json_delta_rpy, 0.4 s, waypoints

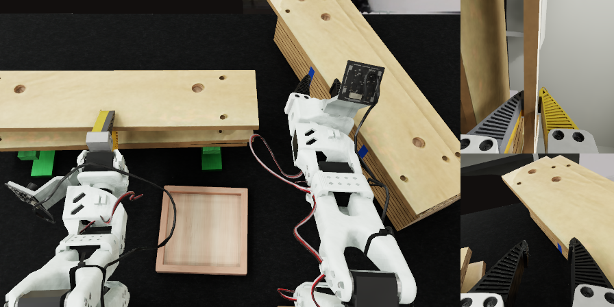R 292 -135 137, 94 -2 -33, -7 -99 -15, 26. L 239 128 136, 99 5 -9, 9 0 100, 8. Camera -13 -6 573, 43 -3 -90, 0 -100 3

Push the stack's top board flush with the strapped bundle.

{"right": {"position": {"x": -0.2, "y": 0.0, "z": -0.5}, "grip": 0.22}, "left": {"position": {"x": 0.5, "y": -32.2, "z": 64.4}, "rotation": {"roll": 24.1, "pitch": -5.6, "yaw": -6.8}, "grip": 0.00}}
